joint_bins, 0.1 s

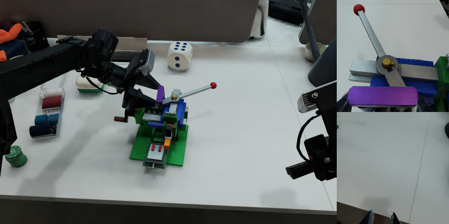R joints 21 47 64 -61 14 -9, 236 -267 267, 72 1 -70, 28 -92 28, 20. L joints -16 129 113 -46 57 61, 462 28 144, 1 -88 -48, -100 -1 0, 62. Camera -32 -36 616, 68 5 -73, 7 -100 0

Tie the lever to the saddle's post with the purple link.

128 128 128 128 128 128 64 128 128 128 128 128 128 75
